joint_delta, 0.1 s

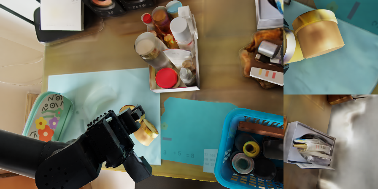R joints 10 -10 -15 -115 7 46 36, 468 -331 163, 80 23 -56, 28 -96 0, 107. L joints -52 30 -116 -111 -60 44 -78, 300 90 46, 30 17 -94, -50 87 0, 57. Camera 290 -186 691, 10 35 -93, 4 -94 -35

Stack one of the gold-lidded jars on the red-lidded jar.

L501500499502503498500459
